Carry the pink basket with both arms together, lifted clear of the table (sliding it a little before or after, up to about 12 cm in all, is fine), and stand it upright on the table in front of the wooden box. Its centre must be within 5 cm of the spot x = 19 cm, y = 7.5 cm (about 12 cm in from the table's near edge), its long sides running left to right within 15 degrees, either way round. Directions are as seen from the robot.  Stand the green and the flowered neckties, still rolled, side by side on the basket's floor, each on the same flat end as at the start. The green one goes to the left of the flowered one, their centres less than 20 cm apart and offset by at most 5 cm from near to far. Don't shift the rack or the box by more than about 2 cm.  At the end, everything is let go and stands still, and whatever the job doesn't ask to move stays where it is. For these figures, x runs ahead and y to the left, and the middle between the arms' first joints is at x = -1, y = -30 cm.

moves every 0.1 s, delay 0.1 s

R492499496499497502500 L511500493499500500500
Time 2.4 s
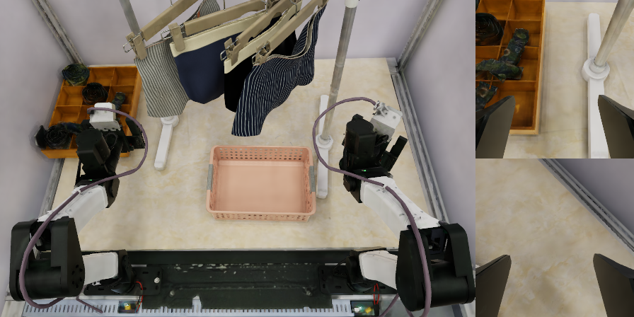C561 R585705375562534571577491437087 L409700388499521598600498501086

R484498491498493504500 L522499485497500500500
R477496486497490507500 L534499478496501499500
R471494484497488509500 L538497474495500499500
R470496482496487510500 L535500473494498499500
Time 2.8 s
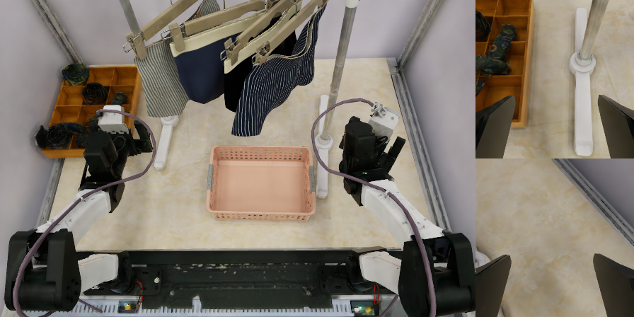C561 R580703372555537575582494443087 L419699384504522597600498497086

R476500487496490508500 L521506479493496500500
R476500487496490508500 L520509478491495500500
R474499487496490509500 L520510477490495500500
R469497485496488510500 L530508473489496499500
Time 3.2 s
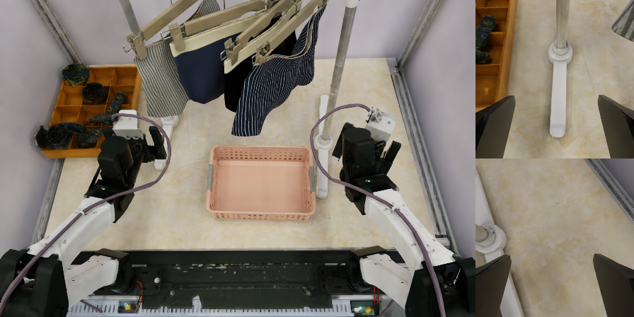C561 R574704368545543578587496451087 L427700378504528596600498496086

R475494488498491509500 L523501479493496499500
R474494488498490509500 L521499482492495499500
R474494488498490509500 L521496483491494498500
R469494487498488510500 L530495480489496498500
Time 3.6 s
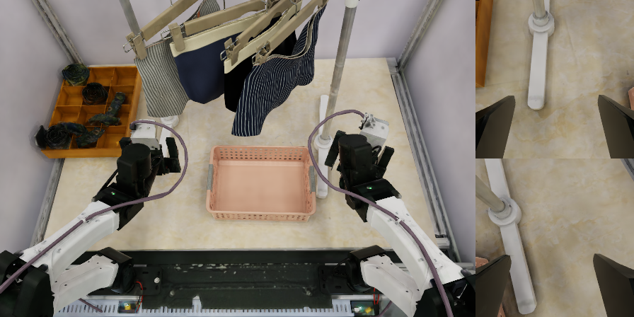C561 R567706363534550580592500461087 L437704370506538592600498495086

R474493490499491509500 L525495484491496498500
R473496489499490510500 L522502483487496499500
R470499487498489511500 L522506481484495499500
R468500485498488511500 L526506480484497499500
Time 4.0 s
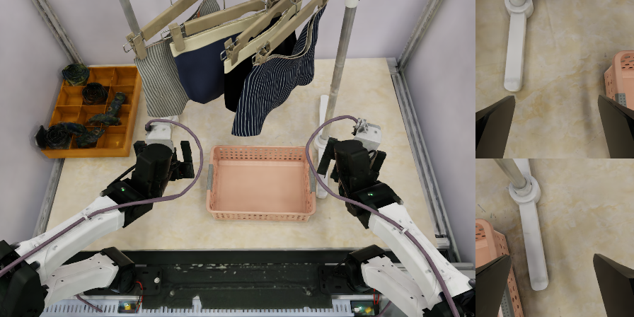C561 R558706359519555581596507473087 L448705363507551586600496494086

R466504483497487512500 L528506479484497498500
R469509483496488511500 L523506480484497499500
R473512484496489509500 L520505482486496499500
R477513485496491508500 L518502485488497499500
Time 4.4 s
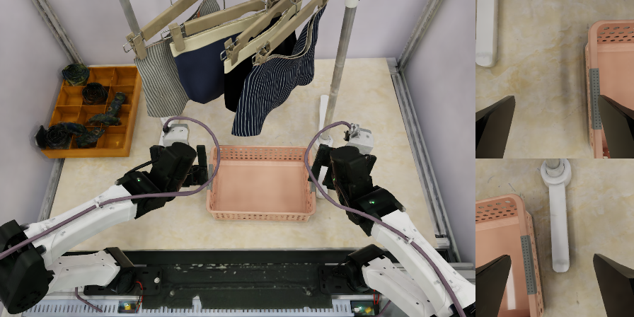C561 R550707355505557582598515484087 L456708358509563577600494493086

R483508489497494506500 L512500489492497499500
R486505492498495506500 L510499491493498499500
R488504493498496505500 L511497493494499498500
R488504493498496505500 L513496493495500498500
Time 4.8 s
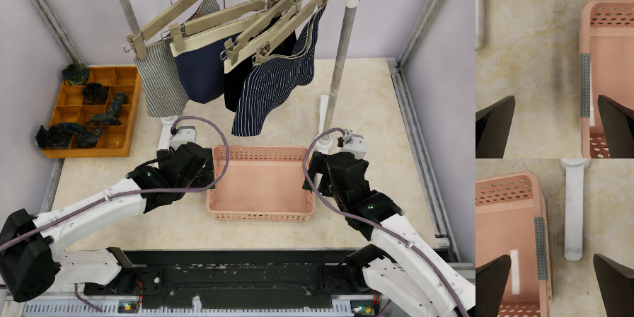C561 R545710351496560580598519491087 L460711354507571570600494496086

R488504493498496504500 L514496494496500498500
R489504494499497504500 L513496494496500498500
R490504494499497504500 L513496495496500498500
R490504494499497504500 L513495495496500498500
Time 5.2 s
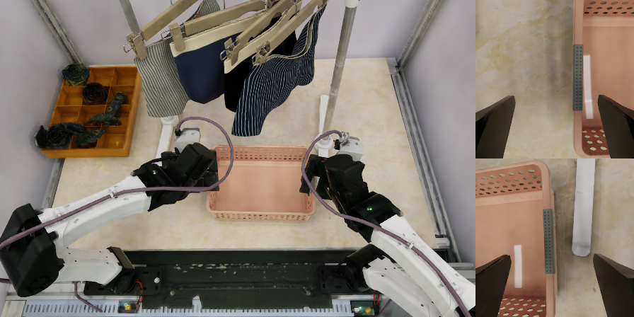C561 R542711350491561578598521494087 L462712352508574567600493496086

R492501496499498504500 L511494497497500498500
R494500498500499503500 L508493498
R496499499 L506492499
R497499499 L505492500
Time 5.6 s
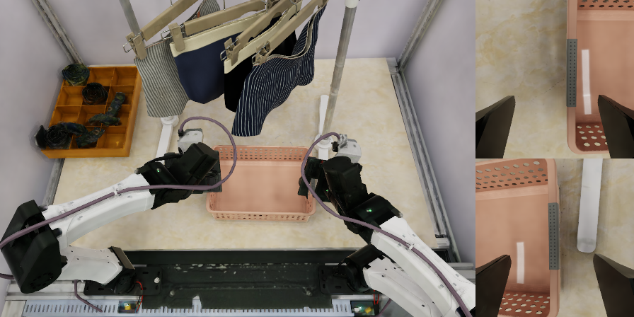C561 R541712349489562578597523495087 L464713351508576565600492497086

R497499499 L506491501
R497499499 L506491501
R498500499 L505492501
L502497500
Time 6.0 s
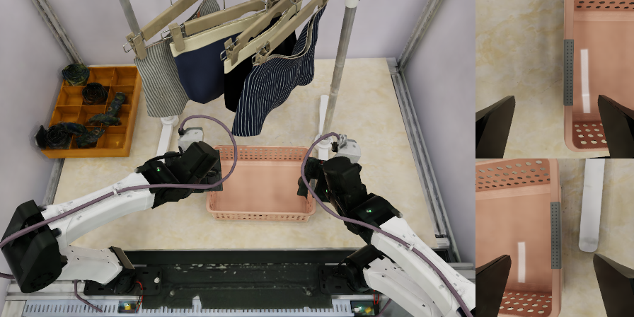C561 R540712349488562578597524496087 L465710352509575565599491496086

hold
hold
hold
hold
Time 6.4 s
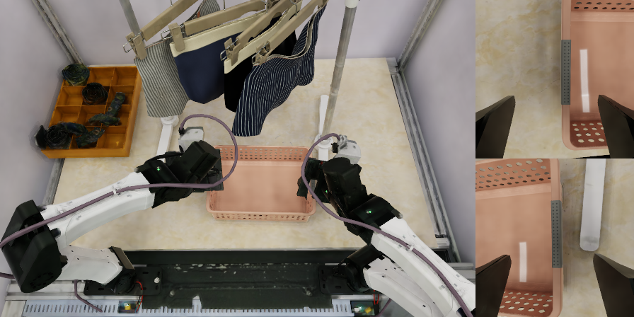C561 R540712348488562578597524495087 L465710351509576565600491497086

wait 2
R500505504500499500473 L502507503500500500474
R499511508500499500473 L505514505500500500474
R498517511500499500480 L507521508500500500481
R497517513 L509524510
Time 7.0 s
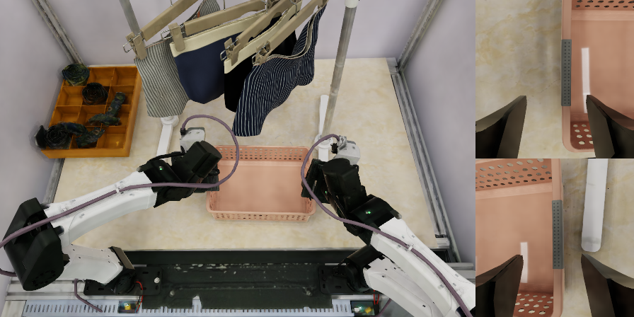C561 R540713349487561578597525496061 L465712352508576564600492497061

R498515514 L507523509501499499500
R498509513503498500500 L505522508
R498504513504498501500 L503518507
R498502512504498501500 L502516506
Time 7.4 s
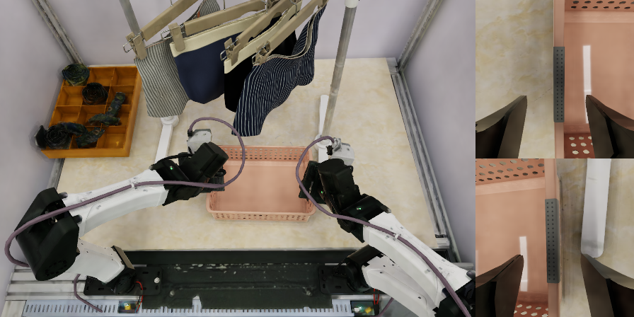C561 R539720351488564576597524495060 L468718354508577564600493497061

R498503511503498500500 L501515505
R499504509 L500515505
R500504508 L499515504
R500504508 L498515504
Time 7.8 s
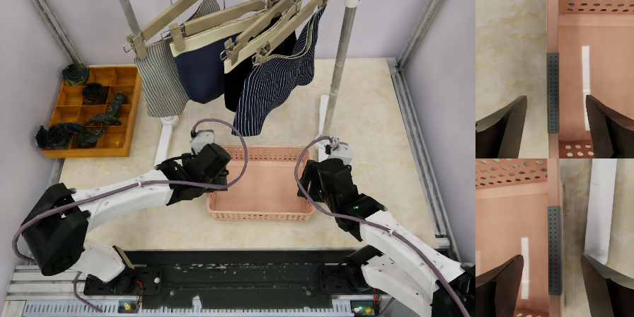C561 R539722353487562577597525496060 L470721355508576564600492497061

R501503507 L497512503
R501501506 L496510502
R502499505 L496508501
R502498504 L495508501
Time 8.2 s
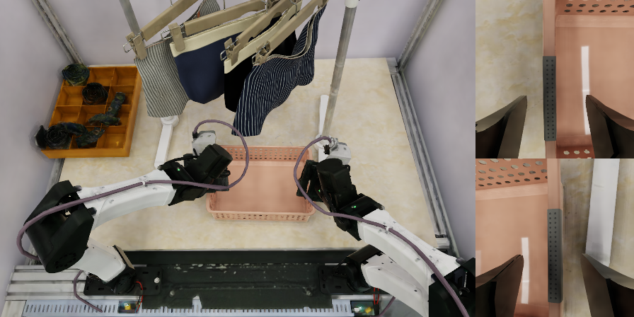C561 R538723354486562577597525497060 L471722356509576565600491497061

R502499503 L494508500
R502500503 L494508500
R502500502 L495507500
L498503501
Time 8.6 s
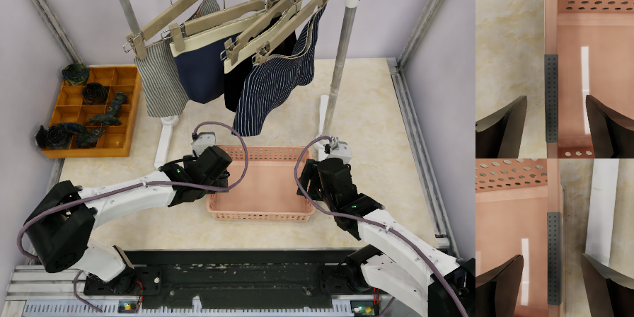C561 R539723354486561578597525497060 L470724355509576564600492497061

hold
hold
hold
hold
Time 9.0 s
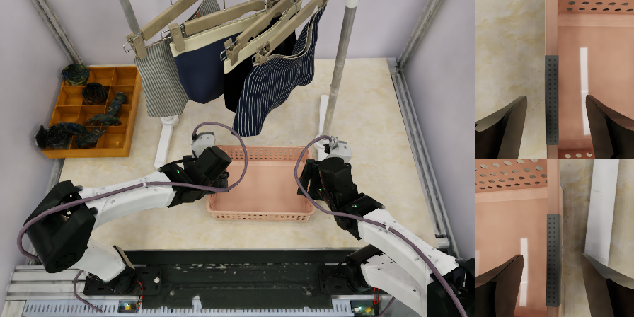C561 R539723355486561578597525498060 L470724356509575565600491497061

hold
hold
hold
R500500500500500500460 L499500499500500501460
R500500500500500500460 L499500499500500500460
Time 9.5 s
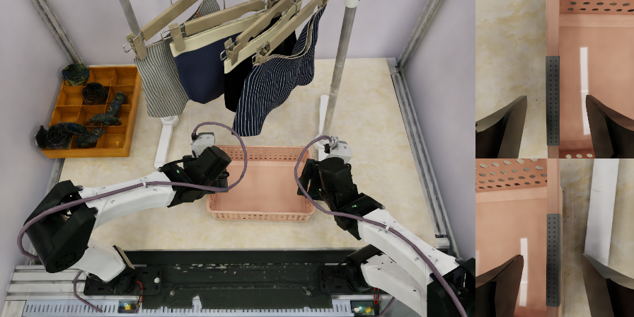C561 R539723354486561578597525498055 L470724356509576565600491497056

R500500500500500500460 L499500499500500500460
R500500500500500500478 L499500499500499500478
R500500500500500500483 L500499500500499500482
R500500500500500500488 L500499500501499500489
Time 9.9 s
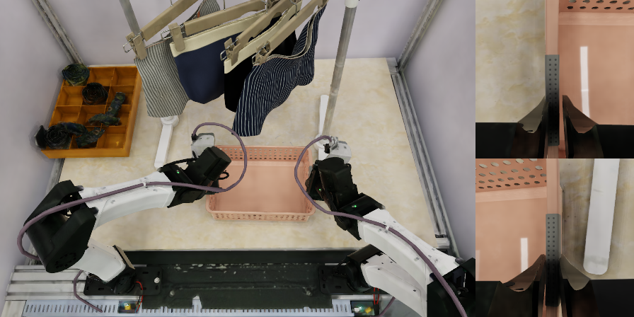C561 R539723354486561578597525498013 L470724356509576565600491497012

R500500500500500500488 L500498500501499500489
R500500500500500500488 L500498500501499500489
R500490496500500501490 L499486497501499501490
R500480492500500502490 L499474493501499502490
R498466487500500503490 L496457488501499504490
R496453485500500504490 L493442485501498505490
R483454488501500504490 L479443485502497505490
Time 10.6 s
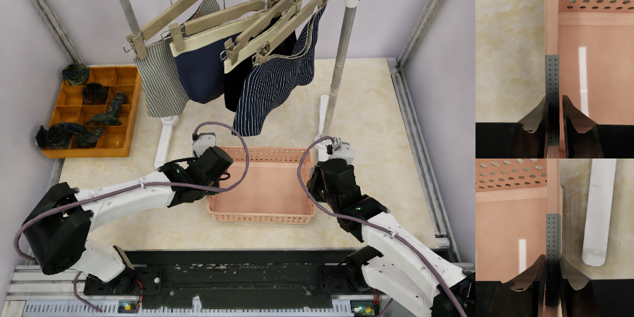C561 R539719352485562577596526498013 L470720354508577564600492496012

R472462489500499503490 L467453484501496504490
R468475490 L463468484500496503490
R463482495499499502490 L459479487500495502490
R460487499500499502490 L458487490500496501490
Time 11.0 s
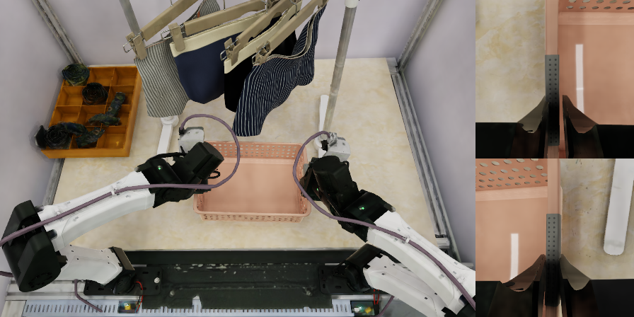C561 R530709349480560577596529502013 L461706348503576565600497499012

R457490501 L454492492501496500490
R469491502 L466494495
R470490503502501501490 L468493497502498499490
R469489503 L467493498502498498490
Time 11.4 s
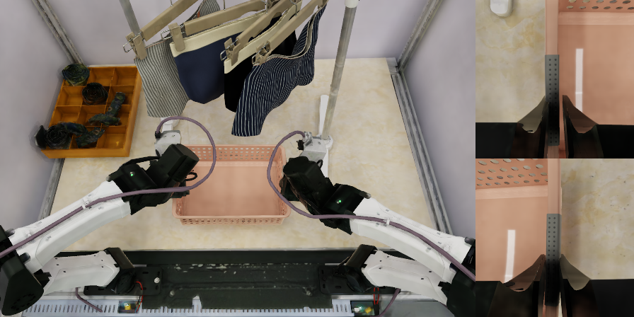C561 R518709348477562575595529505013 L449706345500577564600498502012

R460490503502501500490 L458495496502497498490
R470489503 L467494497502498499490
R470490503502502500490 L467494498502498499490
R470490503502502499490 L467495499
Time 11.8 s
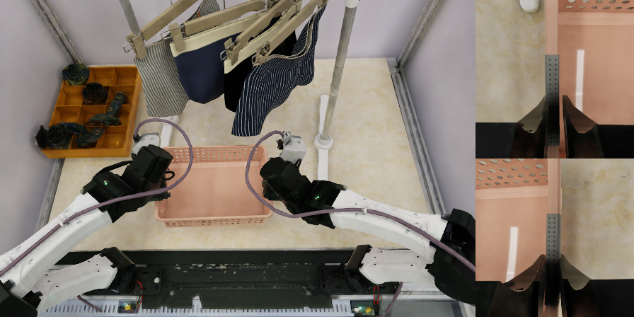C561 R507709348475562575595530508013 L438705344499577564600497505012

R460492502 L458498497502498499490
R471491502502502499490 L468497497
R472492501502503499490 L469497498502499499490
R472492501502503499490 L468497500
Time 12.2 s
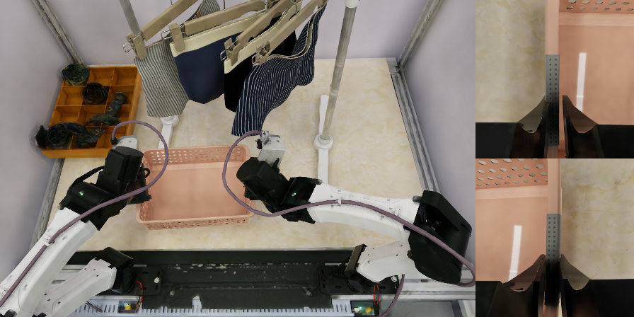C561 R495709348473562574595529511013 L427705342497576564600496509012

R462493501502503498490 L460499500
R473493501503503498490 L470499500
R474492501503504498490 L470498500503502500490
R473492501503504498490 L469498502503503500490
